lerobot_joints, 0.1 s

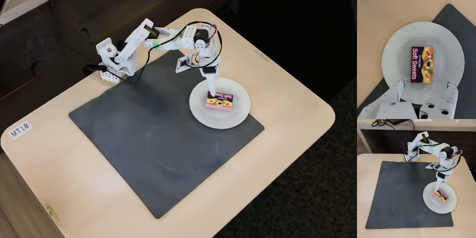R joints -33 33 -46 87 -79, 250 149 94, 24 16 -96, 65 -76 4, 57. Camera 649 -325 938, -38 33 -86, 65 76 0
{"j1.pos": -32.6, "j2.pos": 33.4, "j3.pos": -46.5, "j4.pos": 86.6, "j5.pos": -79.3, "grip.pos": 50}

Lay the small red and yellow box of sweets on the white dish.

{"done": true}
